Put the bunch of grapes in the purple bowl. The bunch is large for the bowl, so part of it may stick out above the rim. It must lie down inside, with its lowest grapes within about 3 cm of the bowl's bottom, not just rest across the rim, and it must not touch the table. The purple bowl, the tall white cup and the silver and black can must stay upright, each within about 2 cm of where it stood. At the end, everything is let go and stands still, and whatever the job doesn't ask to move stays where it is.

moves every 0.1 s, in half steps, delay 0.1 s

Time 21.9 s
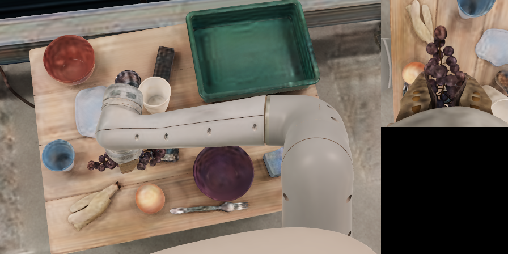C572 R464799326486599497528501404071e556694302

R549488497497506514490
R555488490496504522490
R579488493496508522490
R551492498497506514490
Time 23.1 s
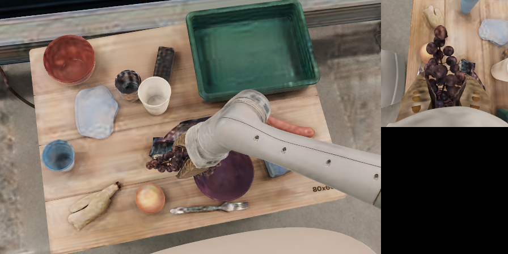C572 R497794321449586492518502402071e598699270

R535504499498504510490
R531506498498504510490
R533510496496504509490
R527508497498502508490
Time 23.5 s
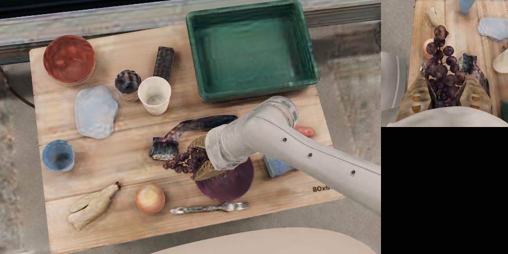C572 R505795321443582492516502401071e605703263

R520506500499502506490
R516504499
R513504498499502504490
R511502498
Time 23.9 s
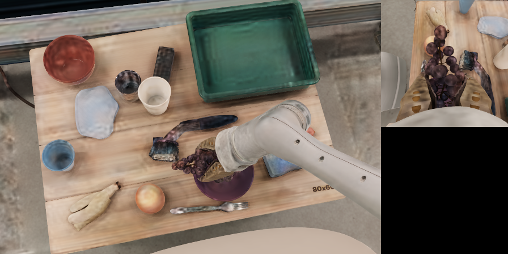C572 R509796320440580492515502401071e608706260

R510502500
R508502500499502504490
R510502500
R508502500
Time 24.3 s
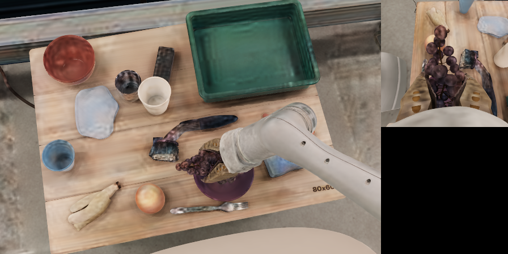C572 R511796320438578492514502401071e610707258

R504502501
hold
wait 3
R502526502
R504550503498500502490
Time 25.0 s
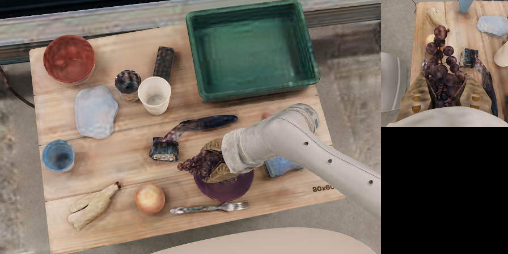C572 R511797320438578493514502401071e611708258

R502540498
R498534500
R498538502
R498542498
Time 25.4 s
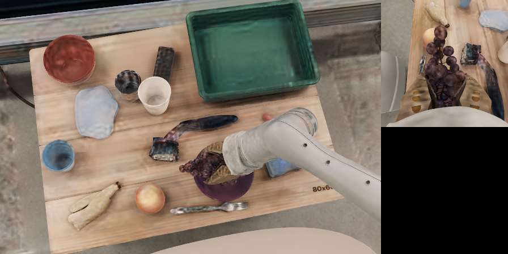C572 R512805320437577492513501401070e612713260

R498524498
R498520500
R498520500
R498522500
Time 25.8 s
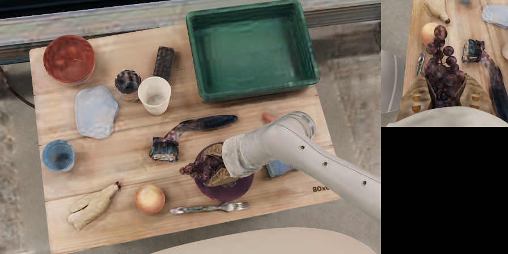C572 R512810320437577492513501401070e612716262

R498518500
R498516500
R498512500
R498512500
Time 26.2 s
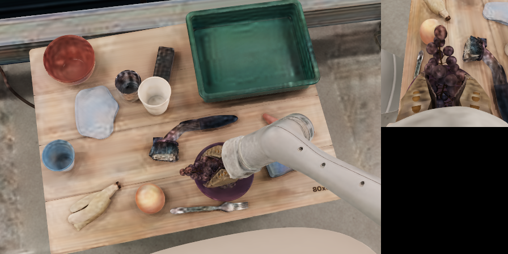C572 R512813320437577492513500401070e612718263

R498512500
R498514500
R500510500
R500506498
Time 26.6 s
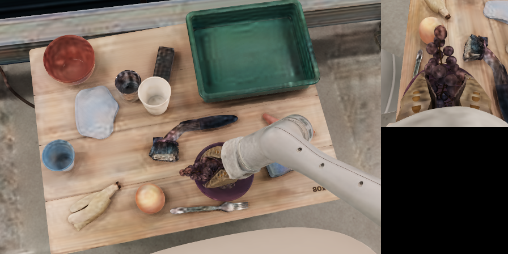C572 R512815320437577492513501401070e612719263

hold
hold
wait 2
R500502500500500500518
R500502500500500500518
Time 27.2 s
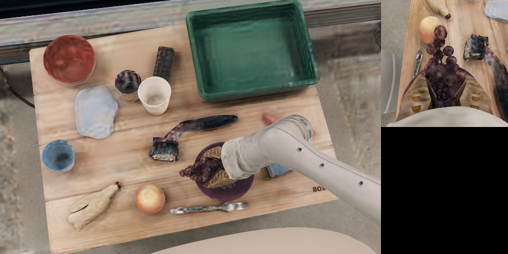C572 R512815320437577492513501401071e612719264

R500502500500500500515
hold
hold
hold
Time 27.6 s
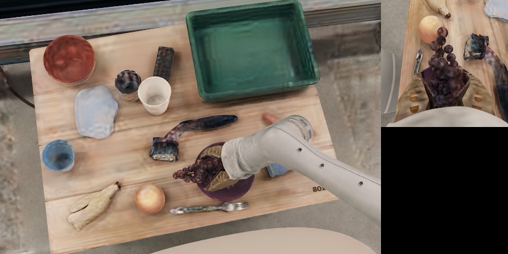C572 R512816320437577492513501401087e612719264

hold
R508488502
R516478501
R531454506
R543436508
